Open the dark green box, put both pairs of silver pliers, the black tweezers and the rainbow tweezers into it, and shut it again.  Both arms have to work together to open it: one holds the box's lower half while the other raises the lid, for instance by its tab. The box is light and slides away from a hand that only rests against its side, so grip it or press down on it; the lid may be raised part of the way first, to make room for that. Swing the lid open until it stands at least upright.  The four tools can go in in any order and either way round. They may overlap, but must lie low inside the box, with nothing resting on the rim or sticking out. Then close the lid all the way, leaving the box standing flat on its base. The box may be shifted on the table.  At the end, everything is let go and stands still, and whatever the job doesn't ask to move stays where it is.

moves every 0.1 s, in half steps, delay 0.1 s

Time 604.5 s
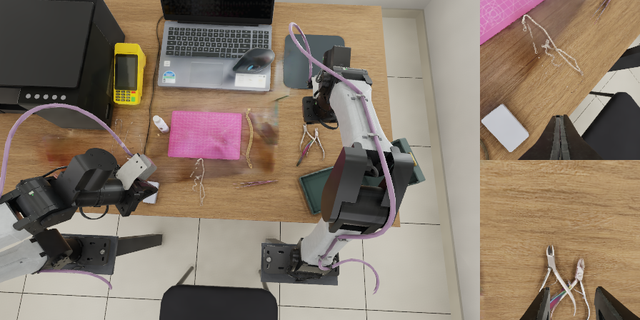C576 R553682325506599510600493503030 L445669272558581511563464431000

R476530482492494513500 L531424525523502471500
R475530480490494513500 L533424525523502471500
R479526481490496511500 L531428525522502473500
R484518487493496509500 L529440525520500477500
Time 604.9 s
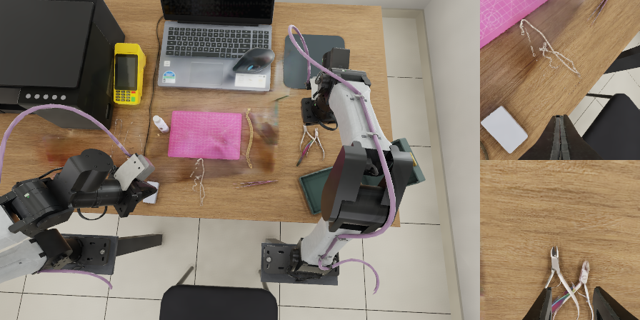C576 R552684324504600509600496504028 L445666272561578513561464429000

R489508492497498506500 L525456522515500482500
R494502497 L518472515510500489500
R496500497 L511486510505500495500
L504494503
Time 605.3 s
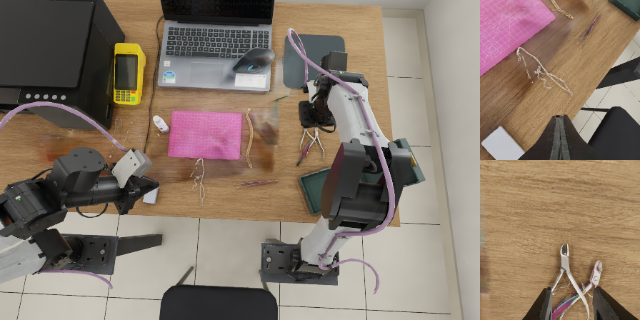C576 R550686323500600506600500506028 L448660275568571518557464427000

hold
R502496500 L498504498
R504496501 L498504500
R504496501 L498504500
R504498501 L498504498
R504498501 L498504500
R504496501 L498504500
R502498500 L498504498
L498504498
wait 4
R500514498
R499530496
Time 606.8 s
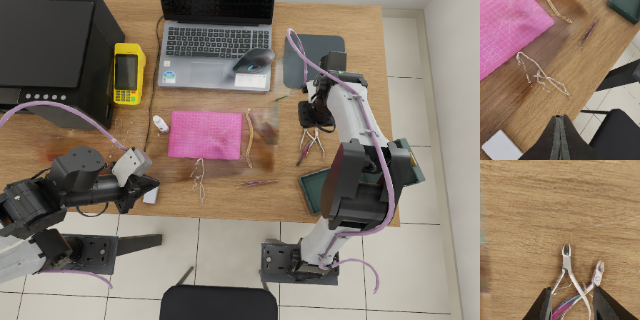C576 R550686323500600506600500506028 L449659275568571518557464426000

R497552493
R496566497502498500500
R497560506
R498552512
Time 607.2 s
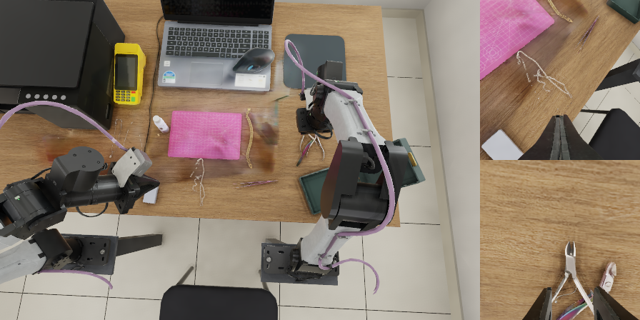C576 R549693320500600505600500506028 L449659275568571518557464426000

R500538514
R500528512
R499522508
R499518504
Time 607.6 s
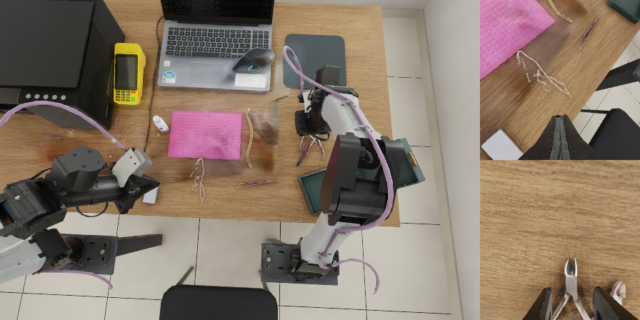C576 R549697321500600507600500506028 L449659275568571518557464426000

R498518500
R498518500
R498516498
R498514498
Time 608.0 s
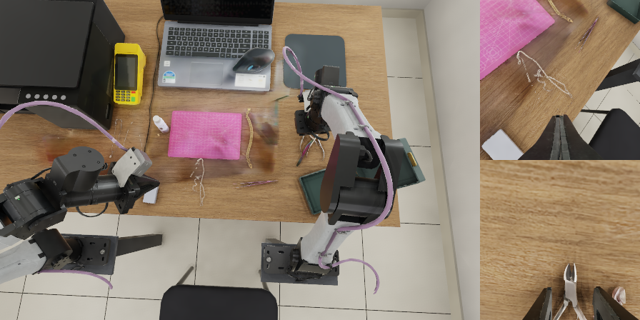C576 R549698322500600507600499506028 L449659275568571518557464427000

R498508500
R498504500
R498506500
R498506500500498500495
R498506500500498500495
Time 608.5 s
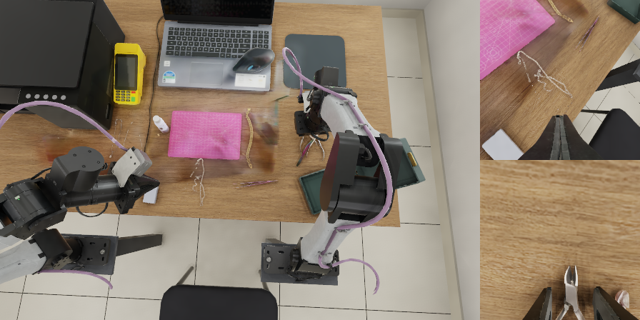C576 R549699322500600507600500506027 L449659275568571518557464427000

R498506500500500500490
R498506498498500500490
R498506498498500500490
R498504498498500500492
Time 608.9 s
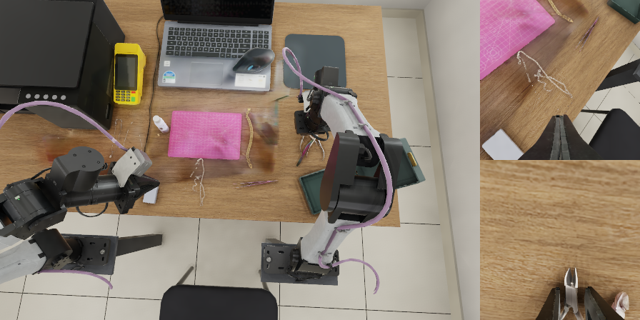C576 R549699322500600508600500506015 L449659275568571518557464427000

R499506496498500500493
R499506496498500500495
R499504496498500500495
R499504496498500500495
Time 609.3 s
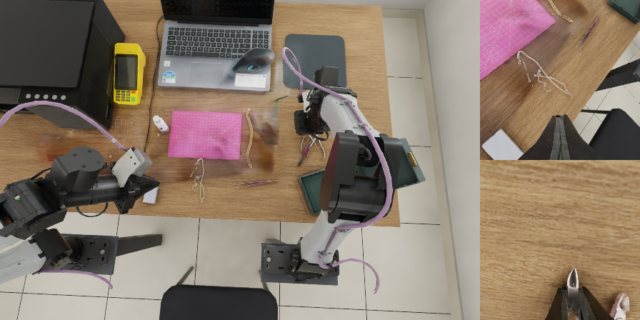C576 R549699322500600508600500506008 L449659275568571518557464427000

R499504496498500500495
R499488496498500500505
R499472496
R501442494
R501410496498502500500
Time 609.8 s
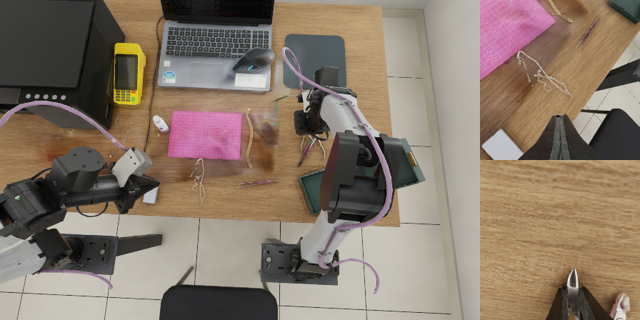C576 R549699322500600507600500506008 L449659275568571518557464427000

R511390479502522498500
R522376465507540497500
R532400434507564497500
R542434411502580498500
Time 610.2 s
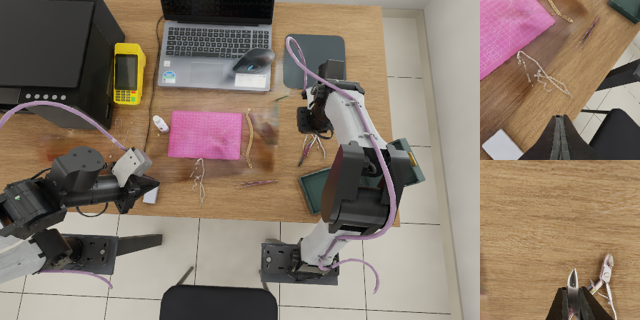C576 R549687319500600507600500498008 L449659275568571518557464427000

R548470396498592500500
R548482400498596498500
R547480408503596496500
R547476416507596495500
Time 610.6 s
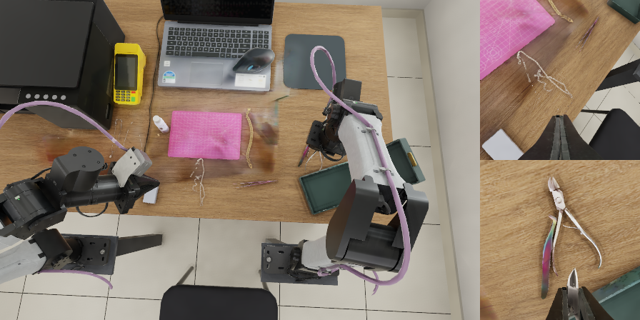C576 R555685302502600502591499459008 L449659275568571518557464427000

R551476419509598493500
R551478419509598493500
R546480424507592493500
R543480430507586493500
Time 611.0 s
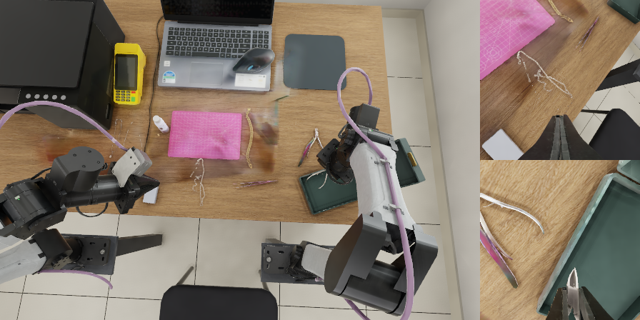C576 R561684287504600501563498422008 L449659275568571518557464427000

R535482445505568493500
R527484454505554495500
R518484472503534494500
R512484486503522494500
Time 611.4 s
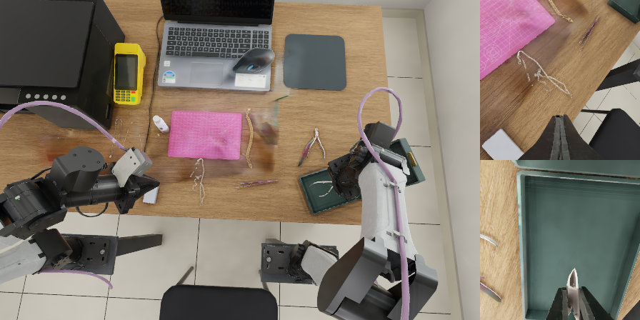C576 R566684278505600500535499406008 L449659275568571518557464427000

R509482493503512494500
R509484495503510494500
R509484495503508494500
R509484495503506494500
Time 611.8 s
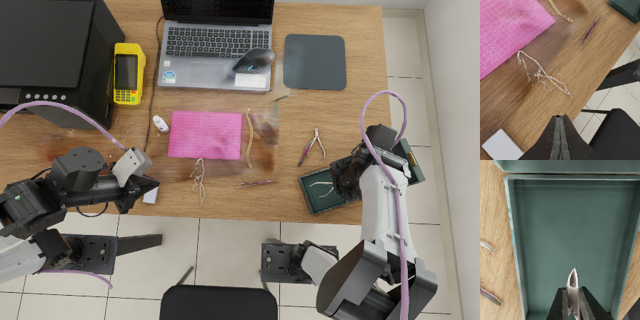C576 R566684278505600500530499405008 L449659275568571518557464427000

R509486495501504494500
R507490495
R502496498
R502496500
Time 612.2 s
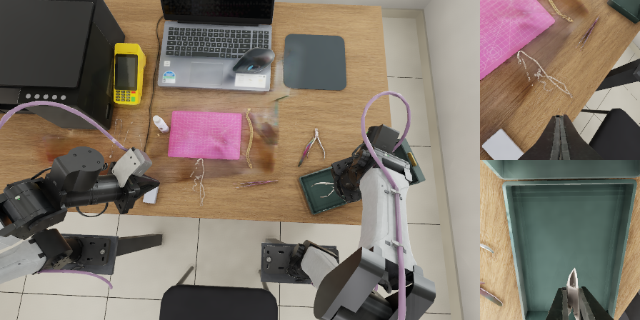C576 R567682277507600501528498404008 L449659275568571518557464427000

R502496502
R501496504
R501496506
R501496506
R501496506
R501496504
R501498504
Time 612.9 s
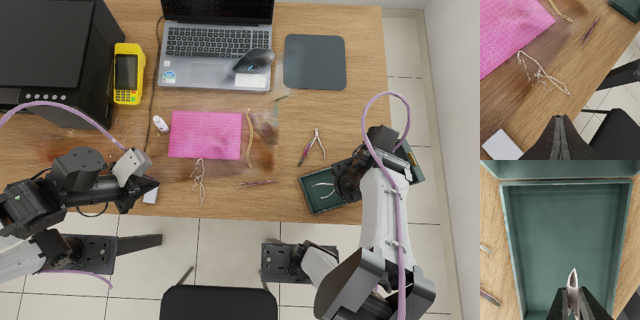C576 R567682277508600500528498404008 L448659275568571518557464427000

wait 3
R500512502
R500526500
R500548498
R497572493
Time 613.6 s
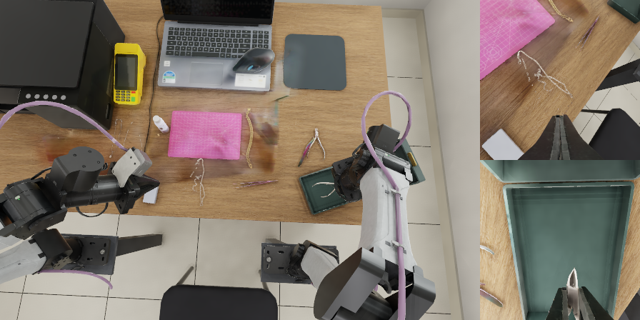C576 R567683277508600501528499404008 L448659275568571518557464427000

R495580491
R497574493
R498556498
R496544499
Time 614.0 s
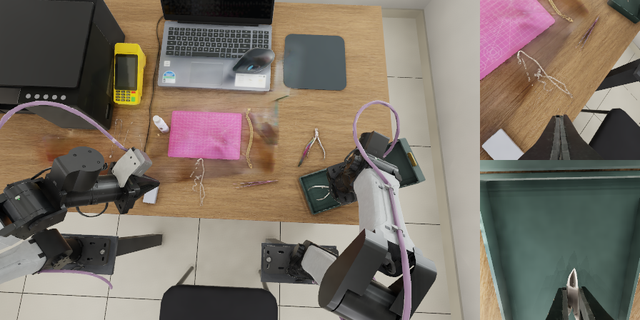C576 R567692276508600500528498404008 L448659275568571518557464427000

R492536497
R489530492
R489526490497502504514
R490522488495500503511
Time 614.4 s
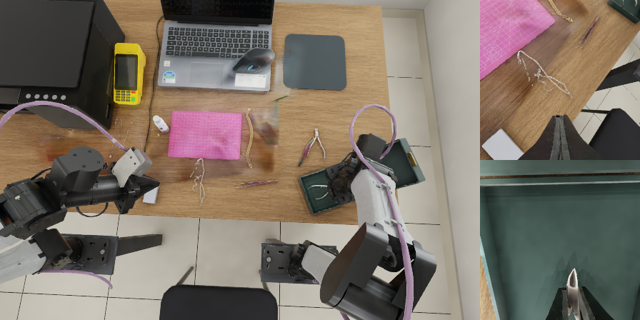C576 R567695277509600502528500404009 L448659275568571518557464427000

R490520488495500503507
R488520486495500503500
R488520484495500503500
R490518486495500503500
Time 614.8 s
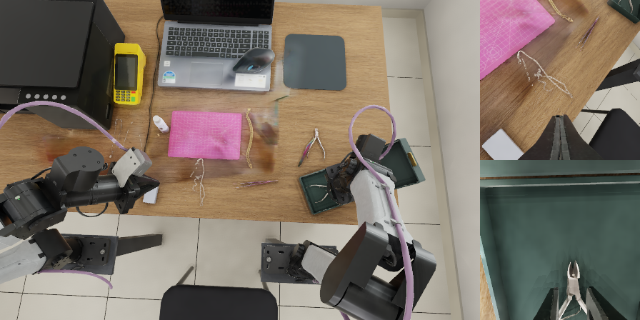C576 R567696277509600502528500404019 L448659275568571518557464427000

R496500499
R502484510
R504452513
R506422515
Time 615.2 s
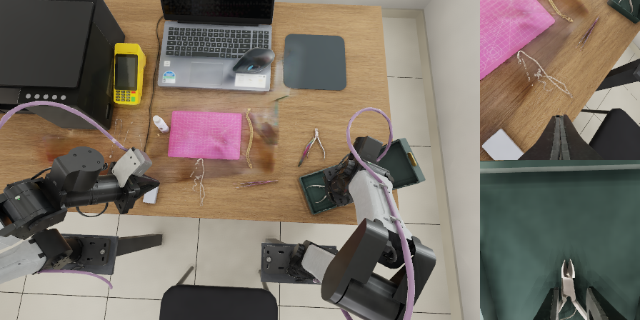C576 R566696276508600500528498404019 L448659275568571518557464427000

R491406521502488500500
R474404522500476502500
R446438532496456501500
R429470540493440503500
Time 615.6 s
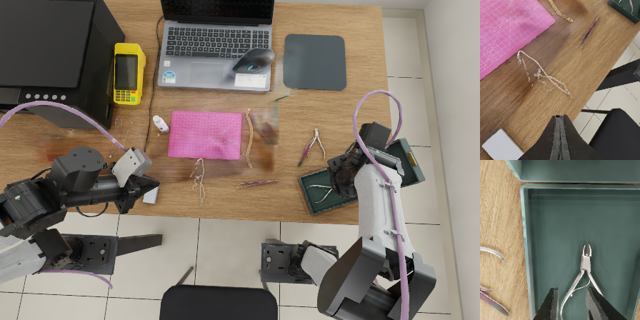C576 R565684282509600504534501406019 L448659275568571518557464427000

R422496547493430503505
R425508555496426501505
R434510563500430502505
R437506567504432503500
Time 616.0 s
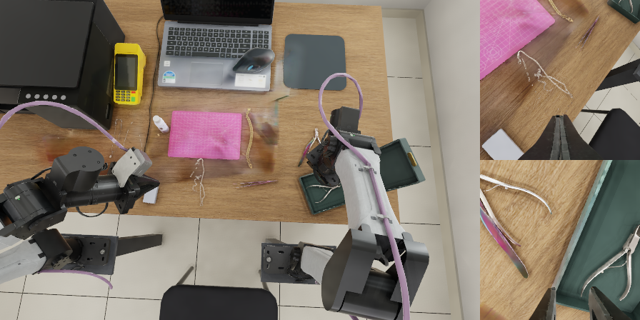C576 R553685288507600501564496423023 L448659275568571518557464427000

R454500562506446503500
R464496551508456501500
R480492535508472501500
R490492523506484503500
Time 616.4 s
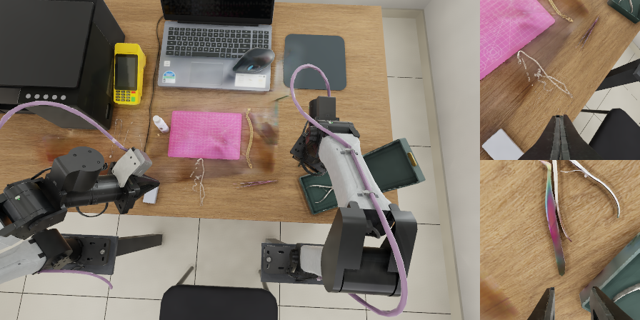C576 R545687295506600503581497442024 L448659275568571518557464427000

R497490518506492503500
R498490516504494503500
R498488514504496503500
R498488514504496503500
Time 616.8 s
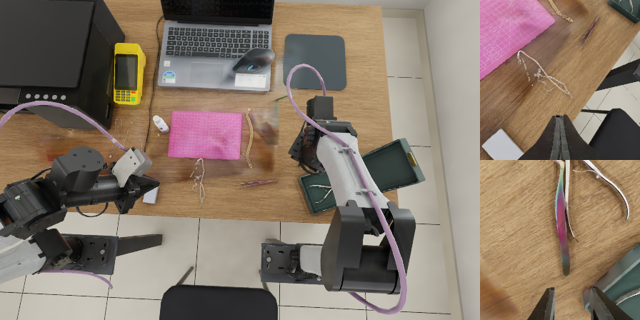C576 R545687296506600503584497445024 L448659275568571518557464427000

R498492510
R499496504
hold
hold
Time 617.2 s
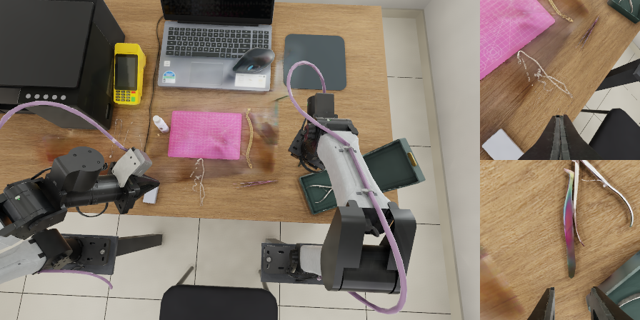C576 R544686298505600505585499447024 L448659275568571518557464427000

hold
R502514500500498500500
R502530500500494500500
R504556499500492500500
R505578493498490500500
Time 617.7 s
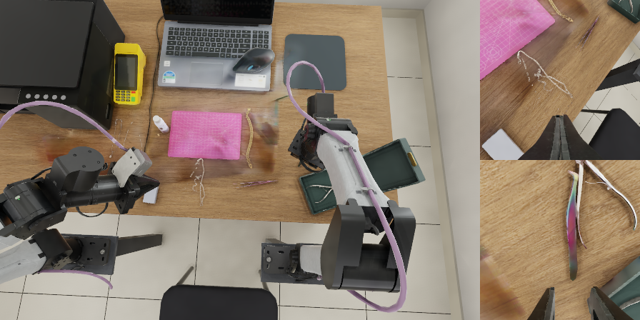C576 R544687298504600506586499449024 L448659275568571518557464427000

R506572489498494500500
R505554497
R504532503
R504524501
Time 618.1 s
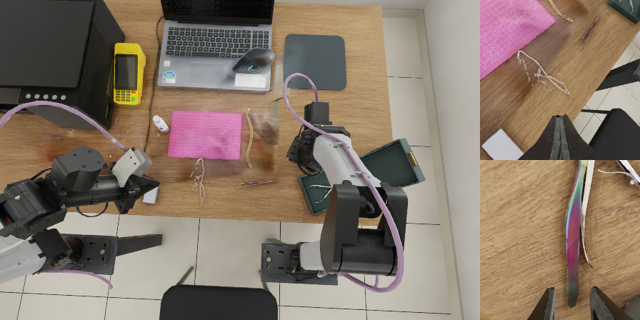C576 R544697297504600505587499452024 L448659275568571518557464427000

R503520492
R502516488
R502514486
R502514486
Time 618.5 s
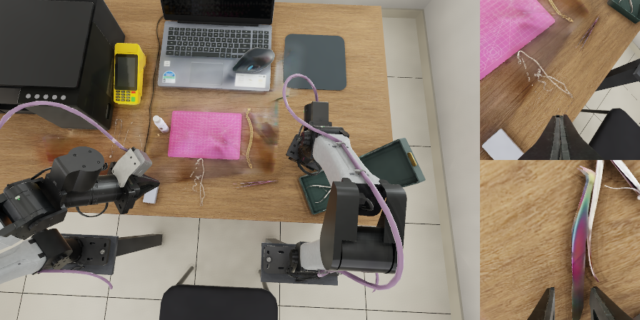C576 R545698299504600507588500452024 L448659275568571518557464427000

R502512486
R501508492
R501506494
R501506494
R501506494498500500495
R501506494498500500495
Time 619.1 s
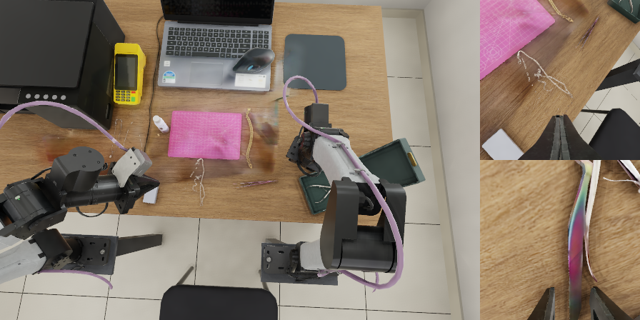C576 R545699298504600506587499452023 L448659275568571518557464427000

R501506494498500500490
R499506494498500500490
R499506492498500500491
R499506492498500500494
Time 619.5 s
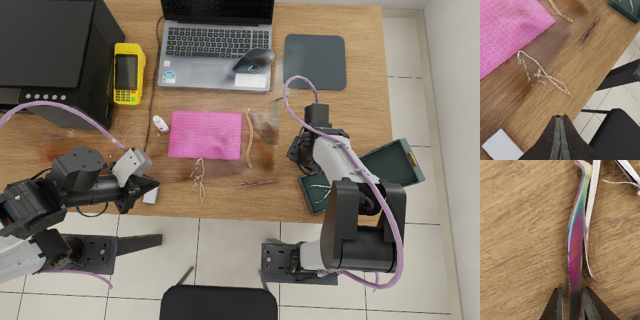C576 R545699298504600507587500452012 L448659275568571518557464427000

R499506492496500499495
R499506492496500499495
R499506492496500499495
R499506492496500499495
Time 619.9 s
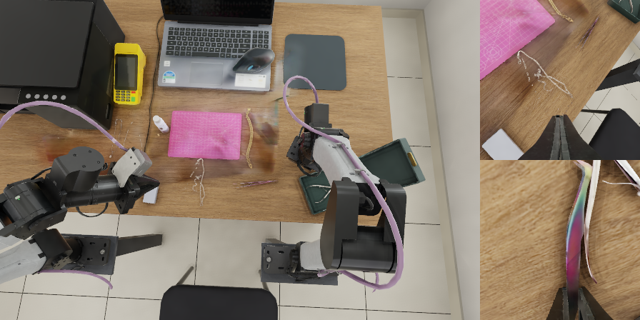C576 R545699298504600507587500452007 L448659275568571518557464427000

R499490492496500499505
R499474492
R499446492
R501416494
R512394488502512498500
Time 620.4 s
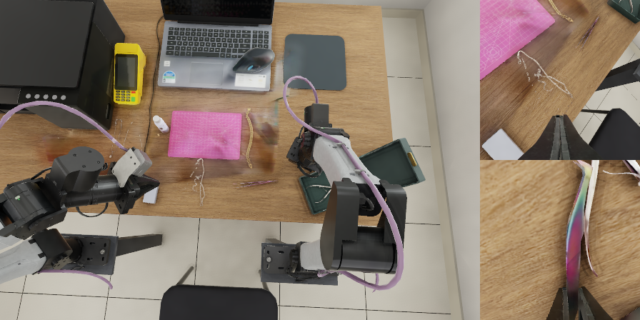C576 R545697296504600504587498452007 L448659275568571518557464427000

R523386479506524499500
R543414442504548499500
R558444414500566500500
R566472397498578500500
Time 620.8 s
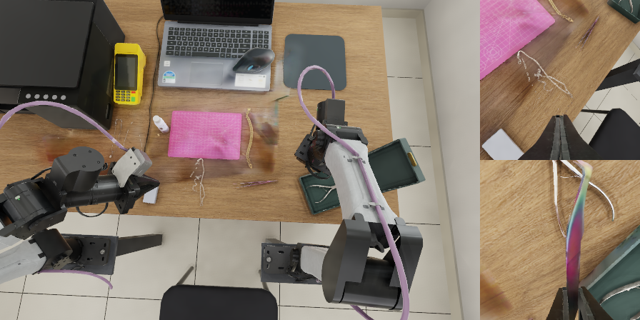C576 R549684293505600507581500441007 L448659275568571518557464427000

R568488387496582499500
R562490398498578498500
R558488412501572496500
R547486434501558496500
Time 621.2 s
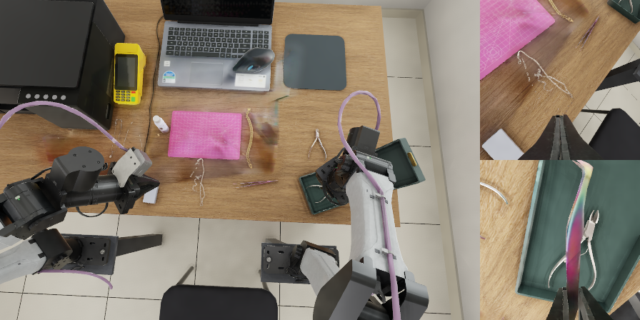C576 R560683275505600502550499413007 L448659275568571518557464427000

R536488451501544496500
R520488473501526496500
R510488485501514494500
R505488495501508494500
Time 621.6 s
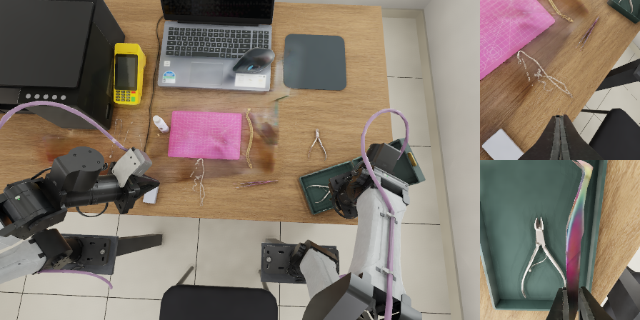C576 R564683268505600501531499405007 L448659275568571518557464427000

R505488497501506494500
R507486497501504494500
R507486497501504494500
R507488497
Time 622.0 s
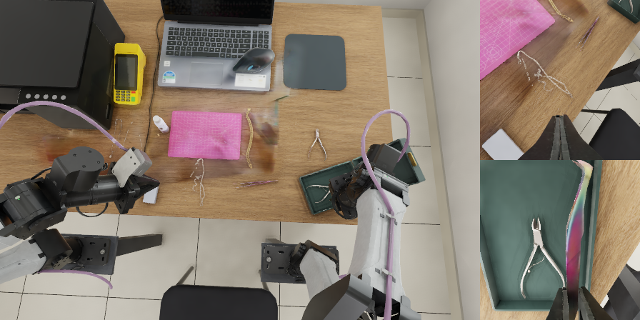C576 R565683268506600501529499404007 L448659275568571518557464427000

R504490501
R504494503
R504496503
R503496505
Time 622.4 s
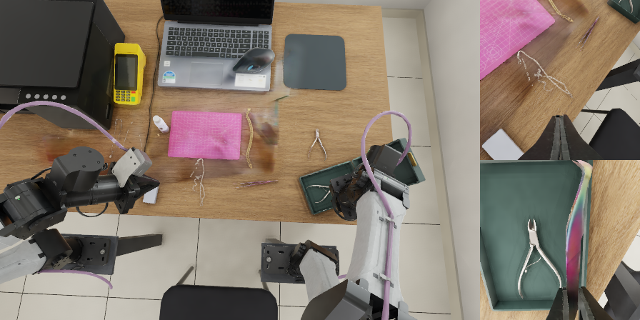C576 R565682267507600500528498404007 L448659275568571518557464427000

R503496507
R501496506
R501496504
R501498504
hold
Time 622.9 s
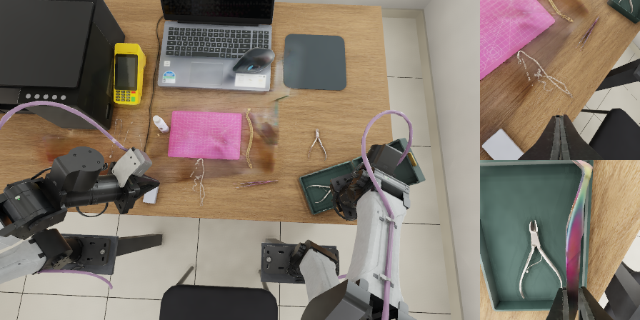C576 R565682267508600501528498404007 L448659275568571518557464427000

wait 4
R498512500
R498526498
R497548495
R491570491
R491576491
R495570495
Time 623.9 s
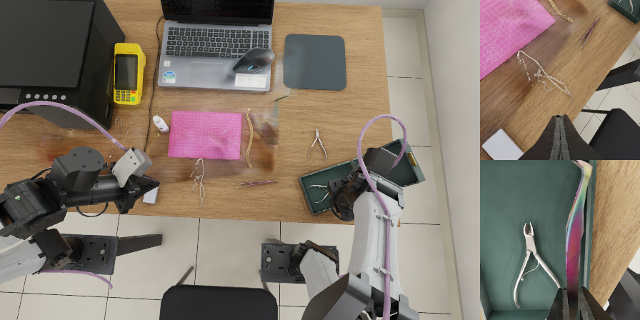C576 R565688266507600500527498404007 L448659275568571518557464427000

R497552504
R499542504
R497530504
R496528497
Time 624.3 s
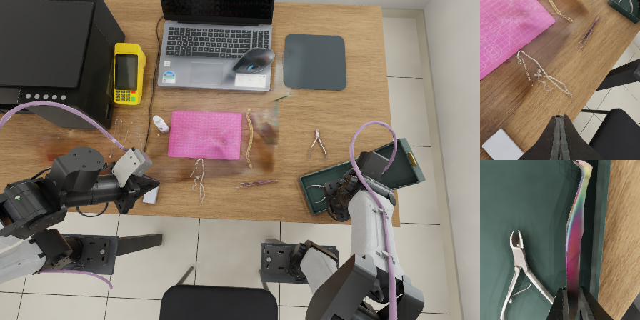C576 R565694266508600501527498404007 L448659275568571518557464427000

R495522495500500502514
R493518491498500502510
R492516489497500504506
R490516486
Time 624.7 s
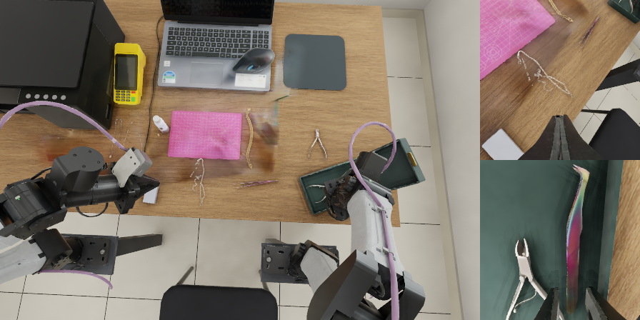C576 R565695268509600502527500404018 L448659275568571518557464427000

R490516486
R490516486
R495504493
R501488504
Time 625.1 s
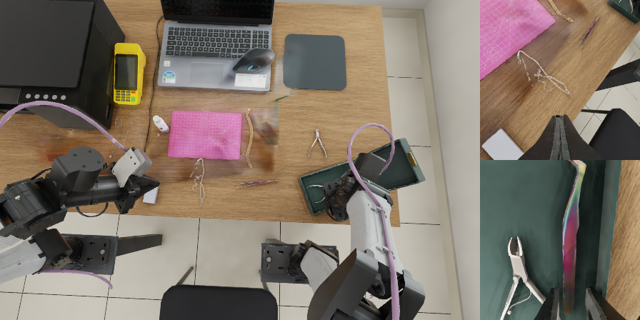C576 R565697267508600501527499404018 L448659275568571518557464427000

R503452509
R502420512
R479402515502502500500
R452402511
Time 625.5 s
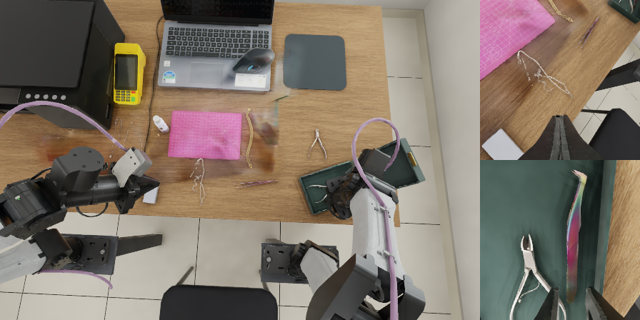C576 R566690269509600502527500404018 L448659275568571518557464427000

R404442507495508503500
R374476505491516505500
R357500506491524503504
R362508513494532501500
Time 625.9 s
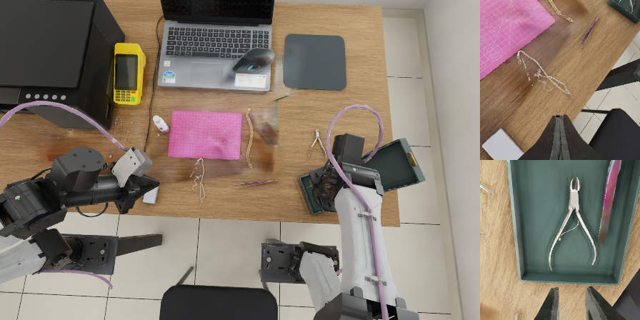C576 R550682273507600503532501405018 L448659275568571518557464427000

R367510520496538497505
R370508531501540496500
R375502537507540497500
R384502541509538497500
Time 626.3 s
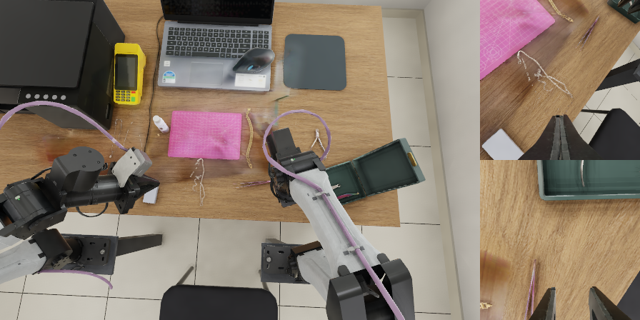C576 R526685275507600497527495404022 L448659275568571518557464427000

R412500535509534497500
R433500528506528499500
R465496517504522499500
R486494510504514499500
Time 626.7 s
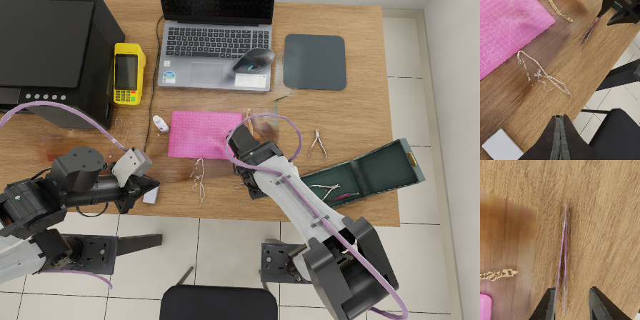C576 R511687279508600499515497401022 L448659275568571518557464427000

R497492506502508498500
R497492506
R497492504
R499492504
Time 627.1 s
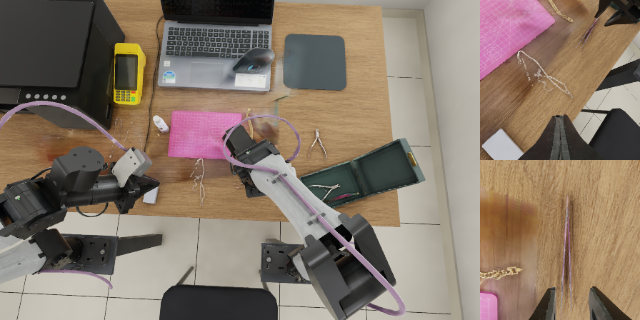C576 R510687280507600499511498401022 L448659275568571518557464427000

R499494504
R502496500
R504498499
R505500497
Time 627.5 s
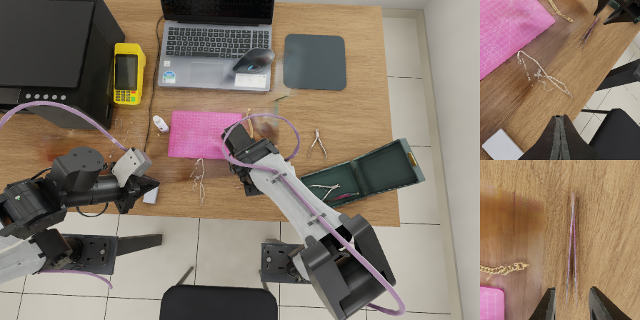C576 R509686281507600500510500401022 L448659275568571518557464427000

R505500497
hold
hold
hold
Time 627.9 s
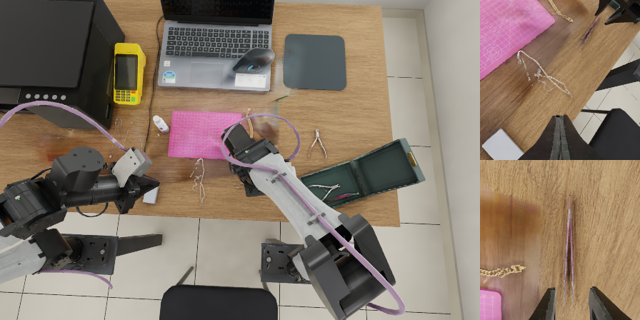C576 R510686280508600499510499401022 L448659275568571518557464427000

hold
R498516500
R496532497
R497556495500502500500
R497576491
R497568493
